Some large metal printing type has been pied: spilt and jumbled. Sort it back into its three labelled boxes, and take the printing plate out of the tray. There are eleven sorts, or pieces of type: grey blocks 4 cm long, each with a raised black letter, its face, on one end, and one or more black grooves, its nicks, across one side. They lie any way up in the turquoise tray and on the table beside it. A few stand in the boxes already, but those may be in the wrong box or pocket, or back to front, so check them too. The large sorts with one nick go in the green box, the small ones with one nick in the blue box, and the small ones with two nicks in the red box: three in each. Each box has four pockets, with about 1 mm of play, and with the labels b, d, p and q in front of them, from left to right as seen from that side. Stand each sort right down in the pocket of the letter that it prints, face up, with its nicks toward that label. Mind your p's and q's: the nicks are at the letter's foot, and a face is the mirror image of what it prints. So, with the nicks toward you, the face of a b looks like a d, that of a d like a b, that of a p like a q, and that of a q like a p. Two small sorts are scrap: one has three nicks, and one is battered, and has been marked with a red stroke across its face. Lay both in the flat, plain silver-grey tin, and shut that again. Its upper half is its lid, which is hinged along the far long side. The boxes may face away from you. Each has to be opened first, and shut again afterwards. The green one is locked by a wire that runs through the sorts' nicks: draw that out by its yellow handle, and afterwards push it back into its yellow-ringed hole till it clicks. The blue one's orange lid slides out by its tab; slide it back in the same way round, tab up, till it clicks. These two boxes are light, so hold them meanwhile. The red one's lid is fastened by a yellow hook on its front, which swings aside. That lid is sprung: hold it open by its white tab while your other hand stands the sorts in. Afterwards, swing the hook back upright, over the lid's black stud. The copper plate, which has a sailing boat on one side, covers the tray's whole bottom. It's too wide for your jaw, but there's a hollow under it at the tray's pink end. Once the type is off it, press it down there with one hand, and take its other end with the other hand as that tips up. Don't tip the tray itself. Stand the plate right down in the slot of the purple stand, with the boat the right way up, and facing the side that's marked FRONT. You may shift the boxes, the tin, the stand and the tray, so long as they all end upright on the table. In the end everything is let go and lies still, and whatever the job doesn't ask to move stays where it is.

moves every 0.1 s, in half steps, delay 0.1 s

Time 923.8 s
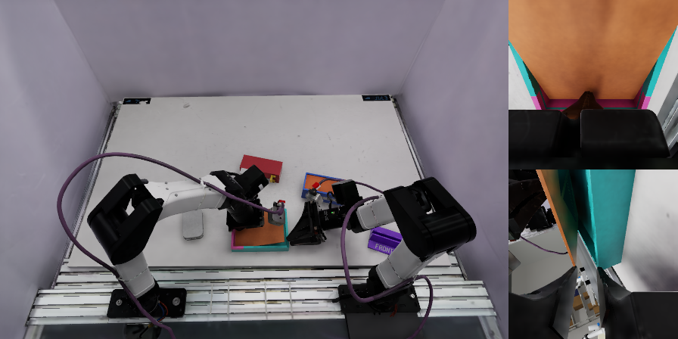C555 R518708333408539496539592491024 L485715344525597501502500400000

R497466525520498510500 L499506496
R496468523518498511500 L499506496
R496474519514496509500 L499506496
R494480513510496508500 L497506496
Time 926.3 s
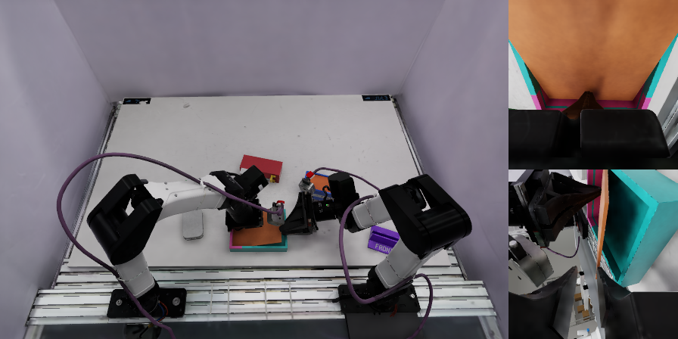C555 R512701338404529499529596503024 L484715344523597502502501400000

R488536482493502487500 L507506495
R488536482493502487476 L507506495
R488536482493502487476 L507506495
R489534484496502489484 L509506494497500494500
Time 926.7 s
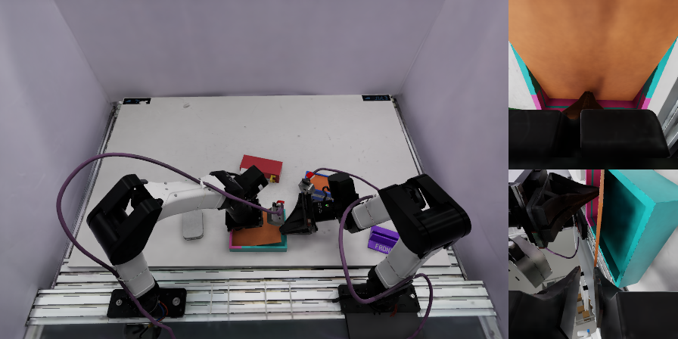C555 R512702338405530500530595503008 L484715344523597502502502400000

R489530484496502489500 L509508494497500494500
R489530484496500489500 L509508494497500494500
R489530484496500489500 L509508494497500494500
R489530484496500491500 L509508494497502494500
R489530484496500489500 L509508494497502494500
R489530484496500489500 L509508494497500494500
R489528484496500491500 L509508494497502494500
R489528484496500491500 L509508494497502494500
R489528484496500491500 L509508494497500494500
R489528484496500491500 L509508494497500494500
R489528484496502491500 L509508494497502494500
R489528484496502491500 L509508494497502494500
R489528484496500491500 L509508494497500494500
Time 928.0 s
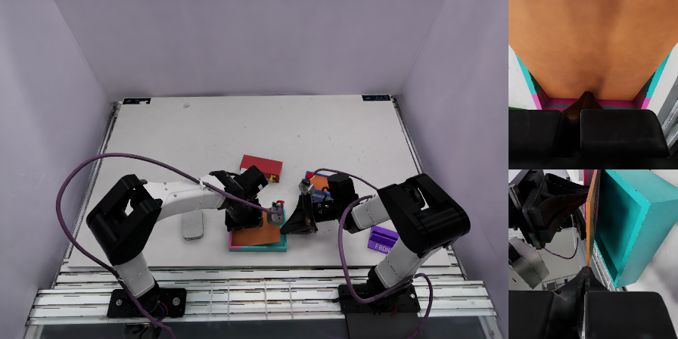C555 R512702338405531500531595502000 L484715344523597502502502400000

R489528484496500491500 L509508494497500494500
R489528484496500491500 L509508494497502494500
R497524484496500491500 L509508494497502494500
R505522485496502491500 L509508494497502494500
R509522482494500489500 L509508494497502494500
R514522477492498489500 L509508494497502494500
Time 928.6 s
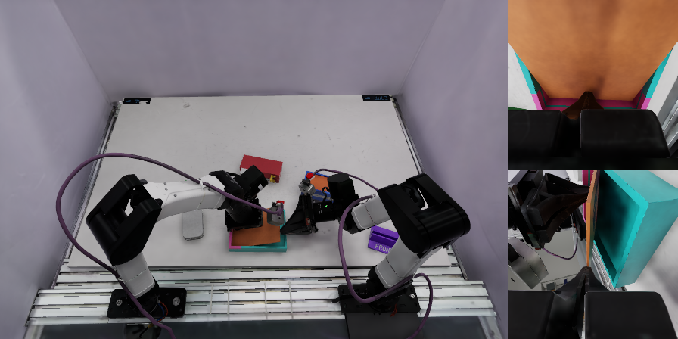C555 R512703338405531500531595503000 L484715344523597502502502400000

R518516478492498491500 L509508494497502494500
R521512484493500493500 L509506494497500494500
R518508486495500495500 L509506494497500494500
R519504492495502495500 L509506494497502494500
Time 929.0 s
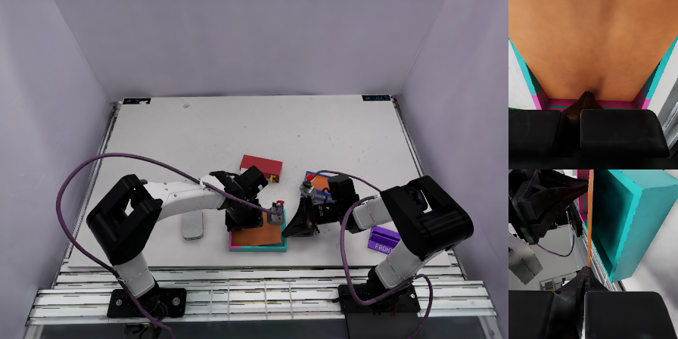C555 R514704337406533499533594503000 L484715344523597502502502400000

R517502495495502497500 L509506494497502494500
R515502493495502497527 L509506494497500494500
R509504494495502497527 L509506494497502494500
R504506491493500497524 L509506494497500494500
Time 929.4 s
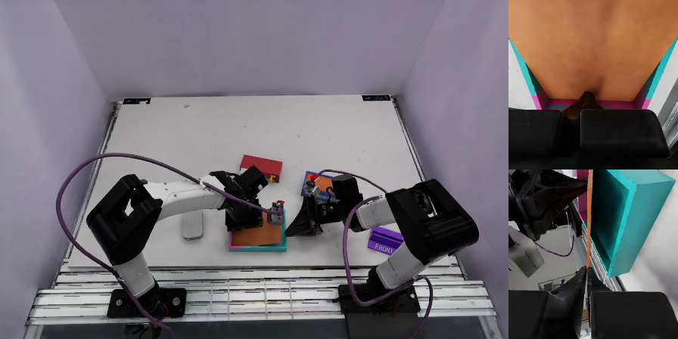C555 R516703337406534500534594503014 L484715344523597502502502400000

R504506491493500497500 L509506494497502494500
R504506491493500497500 L509506494497502494500
R505506493493500497500 L509506494497502494500
R503506493 L509506494497500494500
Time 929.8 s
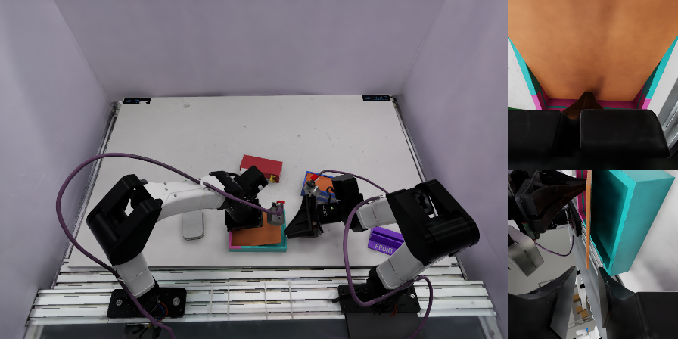C555 R516703337406534499534594502027 L484715344523597502502502400000

R501504496 L509506494497502494500
L509506494497502494500
L509506494497502494500
L509506494497502494500
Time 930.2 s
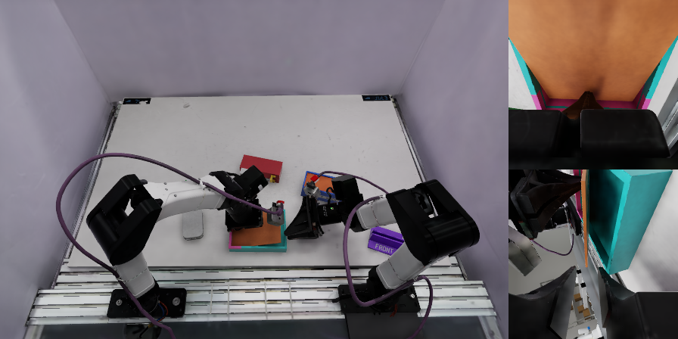C555 R516704336406535499535594501027 L484715344523597502502502400000

L509506494497500494500
L509506494497500494500
L509506494497502494500
L509506494497502494500
L509506494497502494500
L509506494497500494500
R498502498 L509506494497502494500
R495502497 L509506494497502494500
R493504497 L509506494497502494500
R492504500 L509506494497500494500
R491506498 L509506494497500494500
R489510496 L509506494497502494500
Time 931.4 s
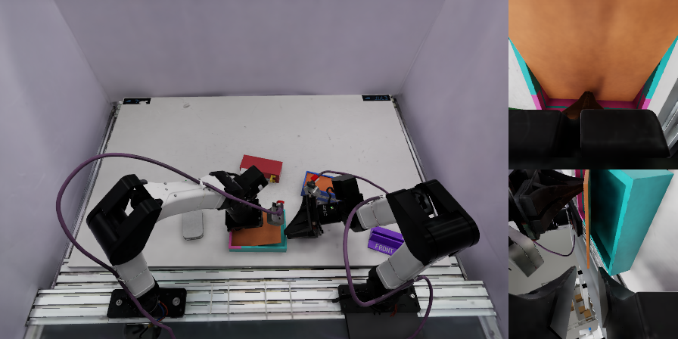C555 R516703337406534500534594500027 L484715344523597502502502400000

R487514494 L509506494497502494500
R487516496 L509506494497502494500
R485518497 L509506494497500494500
R485518497 L509506494497502494500
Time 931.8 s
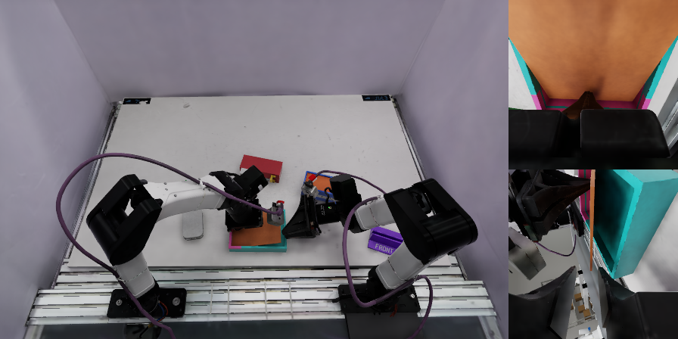C555 R514703336406533499533594501027 L484715344523597502502502400000

R483520497 L509506494497502494500
R483520497 L509506494497500494500
R484520499501504496500 L509506494497502494500
R484518499501504496500 L509506494497502494500
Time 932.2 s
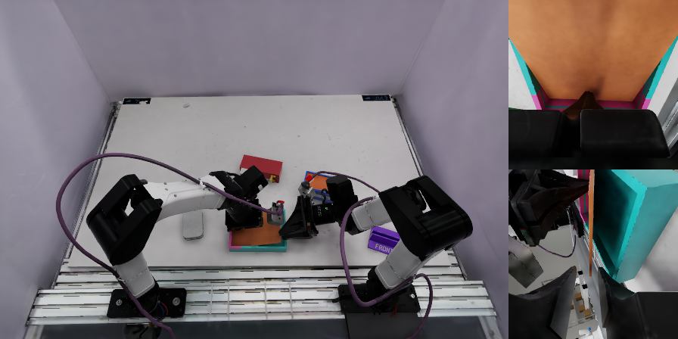C555 R512704336406533498533594501027 L484715344523597502502502400000

R485516499501506496500 L509506494497502494500
R488516500499504496500 L509506494497502494500
R490516500 L509506494497502494500
R490516502 L509506494497500494500
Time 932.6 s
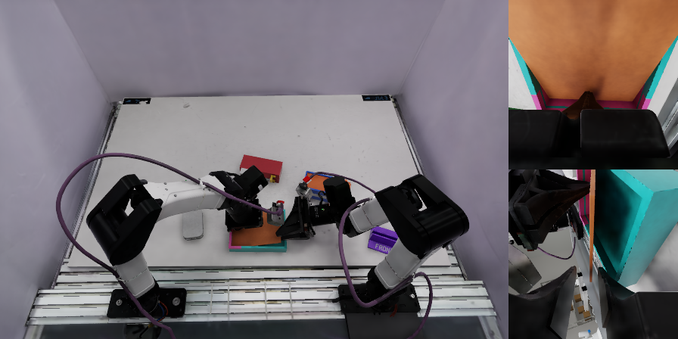C555 R510704336406533499533594501027 L484715344523597502502502400000

R490516500 L509506494497500494500
R490514500502504498500 L509506494497502494500
R492514502 L509506494497502494500
R494512501 L509506494497502494500
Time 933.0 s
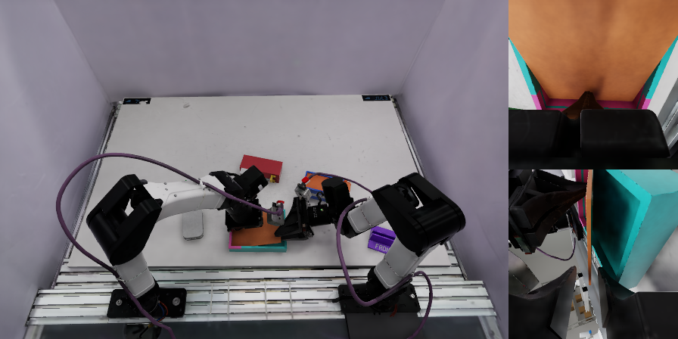C555 R509705336406533499533594500027 L484715344523597502502502400000

R496514501 L509506494497502494500
R498514498 L509506494497500494500
R497514496 L509506494497500494500
R497512496 L509506494497502494500
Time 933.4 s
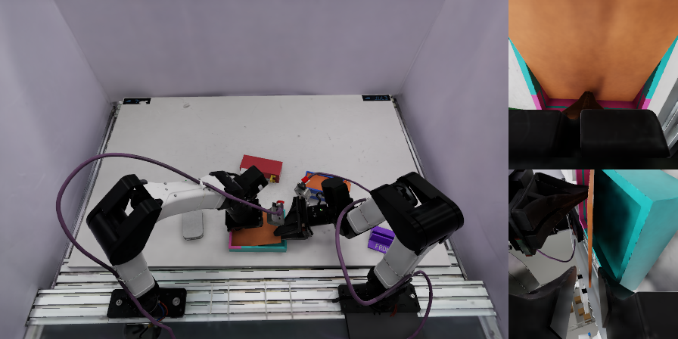C555 R509705336406533500533594501027 L484715344523597502502502400000

R498508498 L509506494497502494500
R498502502 L509506494497502494500
L509506494497502494500
L509506494497502494500
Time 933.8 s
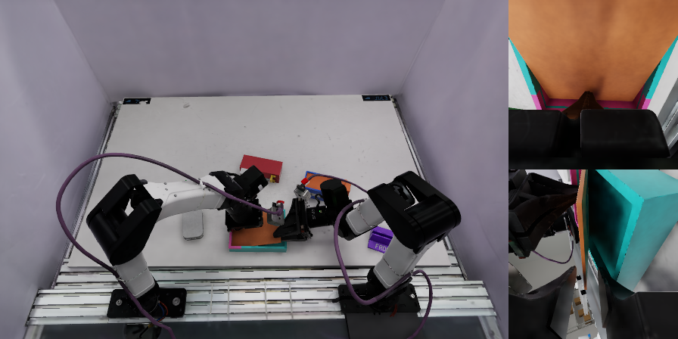C555 R509707336406535501535594500027 L484715344523597502502502400000

L509506494497502494500
L509506494497502494500
R500500500500500500473 L509506494497500494500
R502500500500500500473 L509506494497502494500
R502500500500500500482 L509506494497502494500
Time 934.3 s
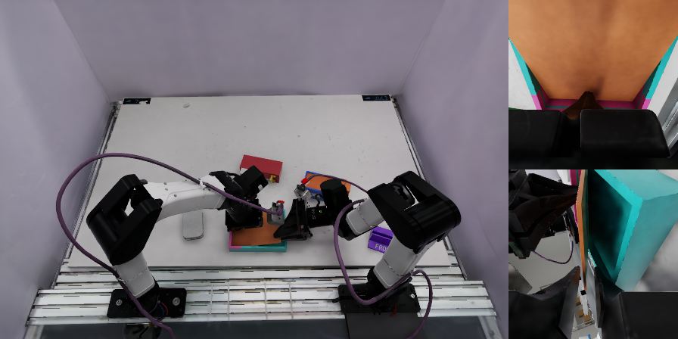C555 R509706336406535501535594500011 L484715344523597502502502400000

L509506494497502494500
L509506494497502494500
L509506494497502494500
L509506494497502494500
L509506494497502494500
L509506494497502494500
L509506494497502494500
L509506494497502494500
L509506494497502494500
L509506494497502494500
L509506494497502494500
L509506494497502494500
L509506494497502494500
L509506494497502494500
L509506494497502494500
L509506494497502494500
L509506494497502494500
L502484491496500499500
L496462491496500501500
L494440491
L493420493496500503500
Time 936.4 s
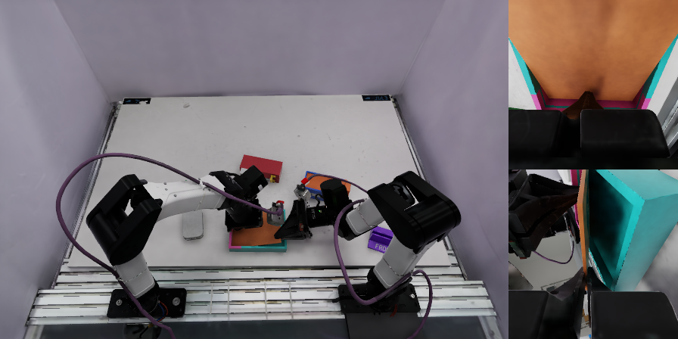C555 R508706336406534501534594500003 L483715344522597501502501400000

R501502496 L500408500
R501504494498498498498 L500406500
R504494501500500498498 L506406499502504491500
R508486509500502500498 L514406499504506487500
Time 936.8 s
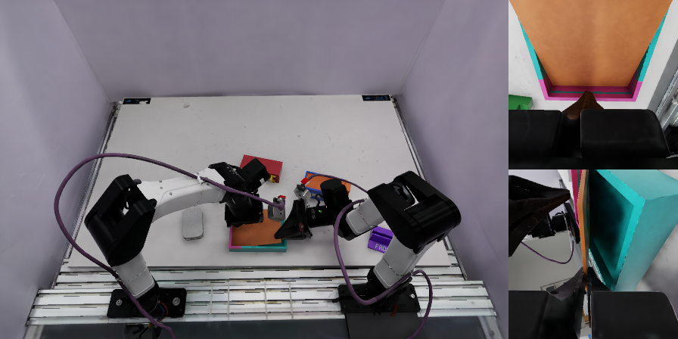C555 R508706336406534501534594501003 L483707344521598500502499400000

R508486500498500498498 L520396506508508468514
R506486491491498498498 L521386512513510451507
R508480490489498498498 L520384508520518435509
R510474490487498498498 L522390508526522426500
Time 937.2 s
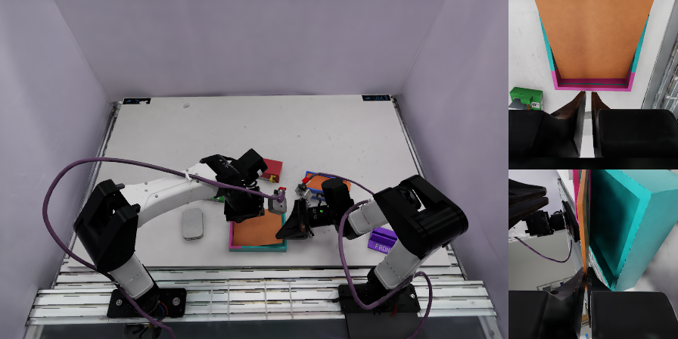C555 R510705336407536501536593503003 L486697345532595503501502400008

R512462489488498500498 L520410500530528425508
R512452489488496502498 L524422499534532424505
R515446491486496503498 L525422505540534425509
R515440491487494505498 L528416509547536426506
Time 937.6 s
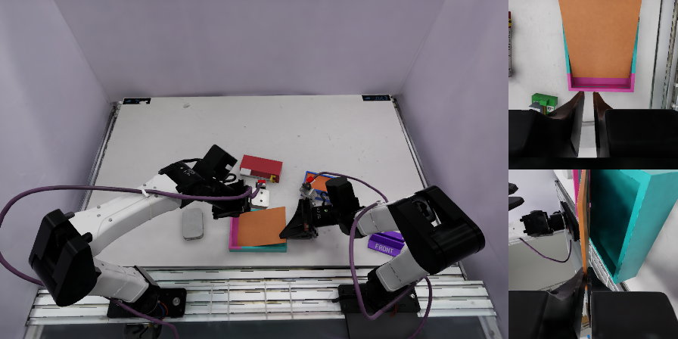C555 R512703335408539503539592501003 L485688345559580509497514401014

R515430493475500507498 L531408510555538426509
R513420495465506507498 L530404508559540427505
R523382491454526513498 L525402505566540430509
R530348488444544517498 L523398504572540433506
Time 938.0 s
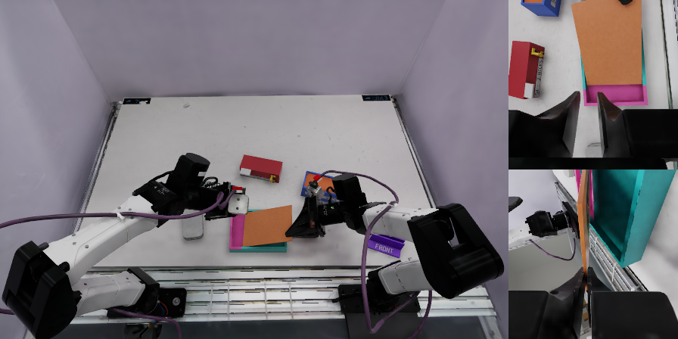C555 R516698334409542504542590493003 L486683345581557514493533406024

R538312484444560527498 L520396500579542436510
R542298486443568533498 L518394499584542439506
R540314486444566535498 L516396497589540444505
R539328492448562537498 L511400494592540447500
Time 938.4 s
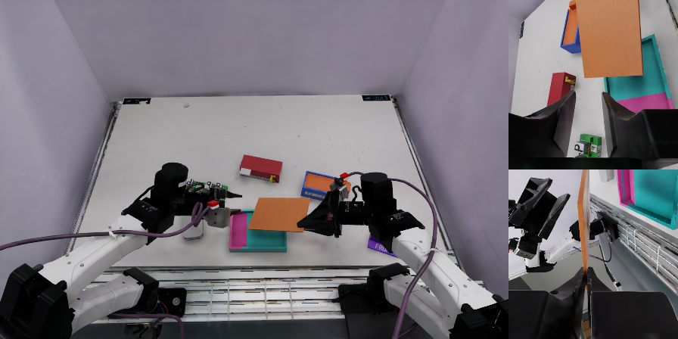C555 R523674331409534523527592472003 L487677346595530513493559420034

R530366498457548531498 L508398486599538452500
R523396502467536527498 L503396483603538455500
R511432506473522519498 L500406482604536461500
R505448507482514514498 L499414482604534467500
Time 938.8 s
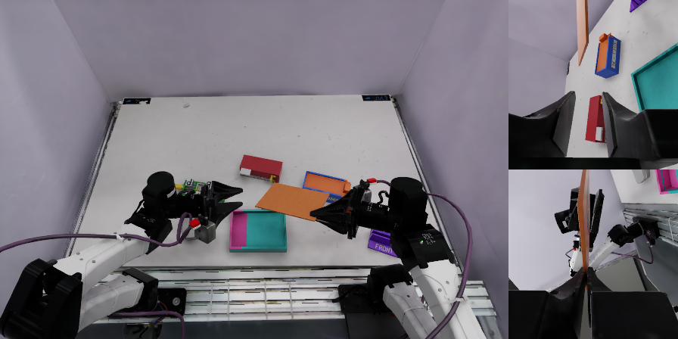C555 R528658329412527539508589455003 L488669346600506505497585447035

R502454508492508512498 L498426492597526473500
R502452510498506511498 L498436498591518476500
R502450510502506510498 L509450494571514480500
R500450508504504509498 L518460486554510483500
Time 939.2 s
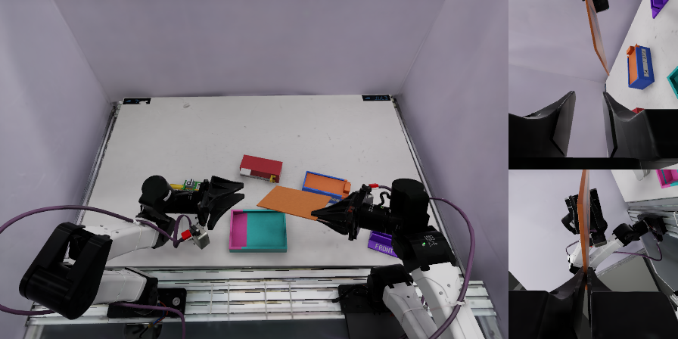C555 R528658329413529540505586449003 L488664346600495493503598479035

R499456506503502507498 L515462485540508488500
R499470504503502506498 L510466488529504490500
R499484504 L502474498519500494500
R499494504 L500478502513498495500
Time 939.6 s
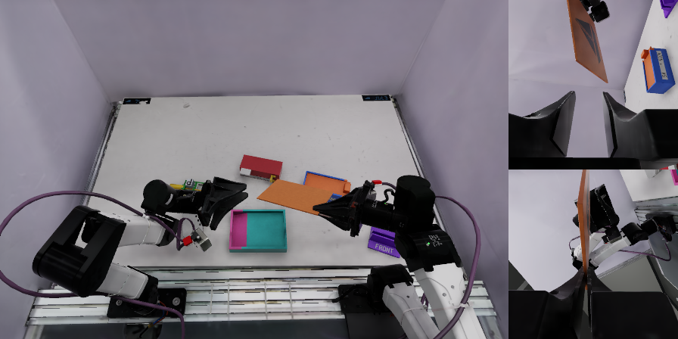C555 R528652330413526542502586449003 L490662344599492487507600494035

R498496502 L500482502509498496500
L500484502507498497500
L500484502507498497500
L501486504506498499500
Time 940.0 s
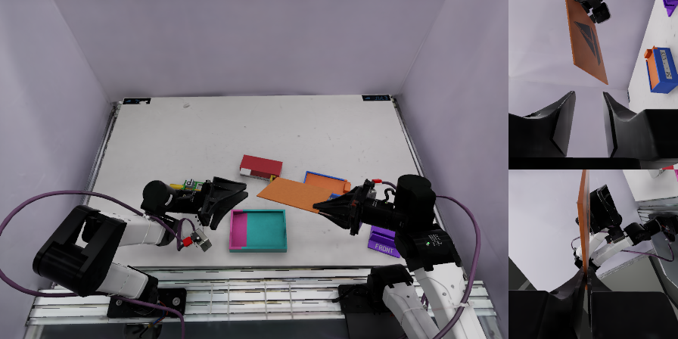C555 R528651331413525542500586450003 L490661344599492487508600497035

L501488504
L501488504
L501492504
L501500506
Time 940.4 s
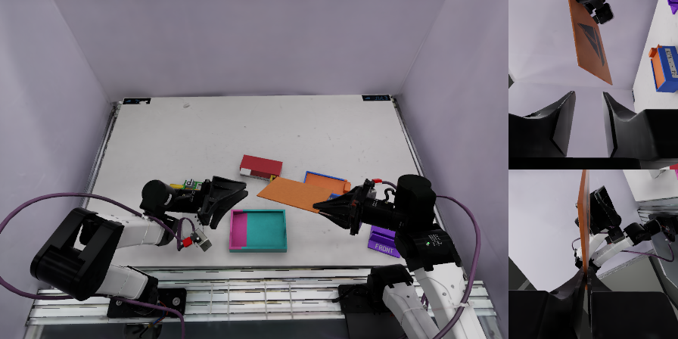C555 R528651331413525542500587450003 L490659344599491487509600500035

L499502506
L499502504
hold
hold
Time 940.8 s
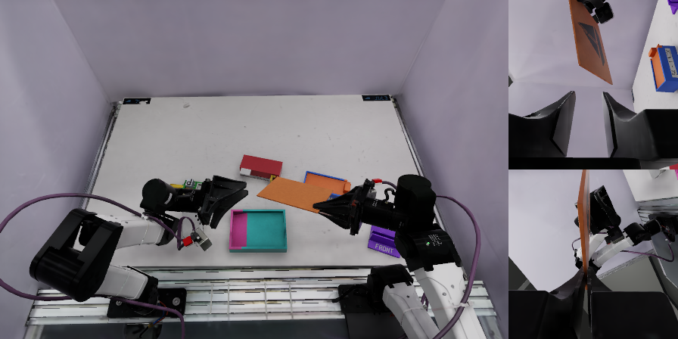C555 R528651331413525542500587450003 L490659344599492487509600500035

L505500503480502502500
L513498502462504503500
L523496502430508508505
L530496498405512513505
L530498498413510513500
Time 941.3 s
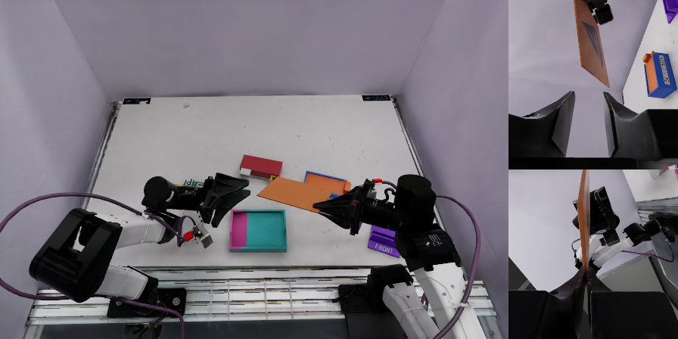C555 R528651331413525542500587450003 L492659345599491486507598484038

L528502497427508510500
L526510495451504508500
L524512495469502506500
L524508497480500504500
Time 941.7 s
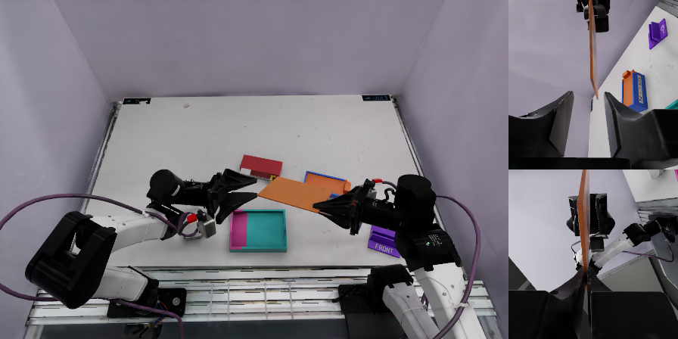C555 R528651331413525542500587450003 L497657344598491485502590456040

L524504499488500502500
L524500499492498502500
L524500499
L520502500
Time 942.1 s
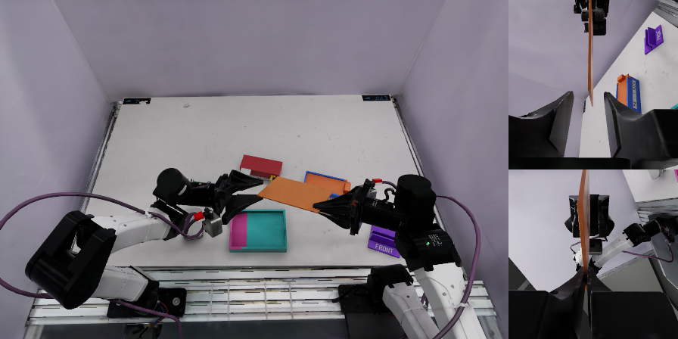C555 R528651331413525542501587450003 L501658343599491485501587451040

L516502501
L515500501
L515500501
L510500500
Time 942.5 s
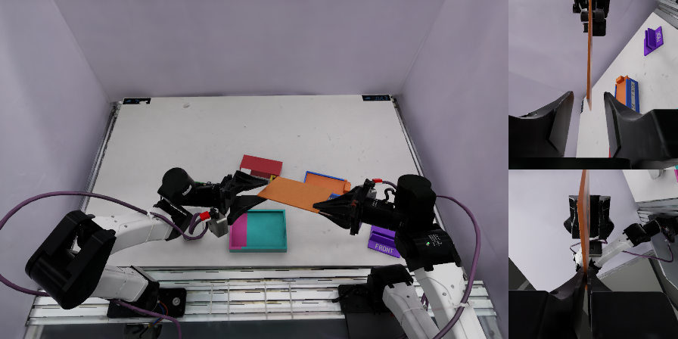C555 R528651331413525542501587450003 L503658343599491487501586449040

L506502501
L504504501
L502502502
L504502499502502500460
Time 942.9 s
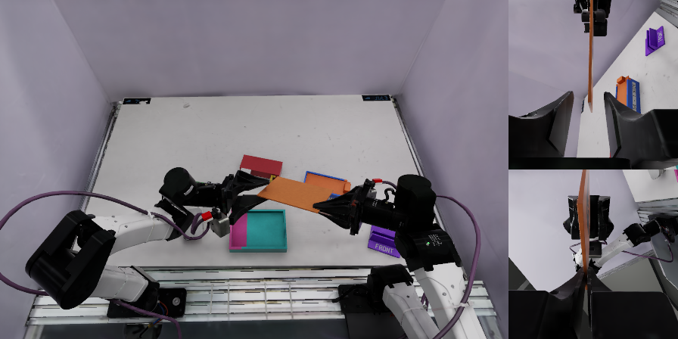C555 R528651331413525542501587450003 L504658343599491487501586449040

L504502499502502500460
L502502500500502500473
hold
hold
